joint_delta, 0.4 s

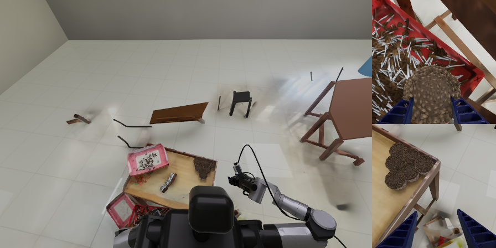R joints -14 -97 22 -140 -52 42 -43, 370 -255 222, 60 25 -76, 38 -93 -1, 61. L joints 1 43 -73 -108 -28 80 -35, 134 264 -90, 45 34 -83, 62 -79 2, 49. Camera -45 49 1302, 63 3 -77, 3 -100 -1

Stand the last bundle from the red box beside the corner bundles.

L497505524483544515535458
